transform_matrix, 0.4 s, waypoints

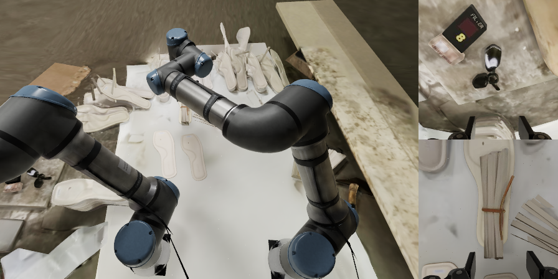R 624 187 141, 0 0 -100, 13 -99 0, 58. L 270 785 175, -18 -44 -88, 93 -38 0, 50. Camera -98 40 929, 54 2 -84, 6 -100 1
right matrix: 0.992 0.127 0.001 0.624 0.127 -0.992 -0.003 0.187 0.001 0.003 -1.000 0.141; gripper: 0.058
left matrix: 0.328 0.927 -0.184 0.270 0.814 -0.376 -0.442 0.785 -0.479 -0.005 -0.878 0.175; gripper: 0.050

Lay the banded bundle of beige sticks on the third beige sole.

right matrix: 0.992 0.127 0.002 0.620 0.127 -0.992 -0.002 0.185 0.002 0.002 -1.000 0.157
left matrix: 0.328 0.927 -0.184 0.270 0.815 -0.376 -0.442 0.785 -0.478 -0.005 -0.878 0.175
